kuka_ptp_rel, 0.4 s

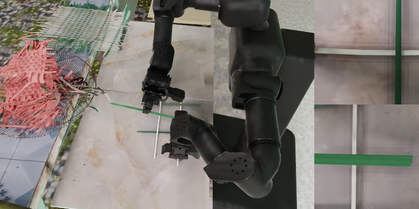R joints 94 -170 -69 -100 20 5 69, 385 78 64, 26 1 -97, -4 100 0, 11. L joints -4 89 -42 -149 18 53 -39, 223 272 22, 1 -21 -98, -100 -5 0, 5. Camera 225 899 1110, 9 -63 -77, -99 -13 0

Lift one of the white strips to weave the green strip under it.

R: GRIP(0.0)
L: PTP_REL {A1 -0.99, A2 1.34, A3 0.79, A4 -1.23, A5 2.18, A6 0.36, A7 0.12}
L: GRIP(0.0)
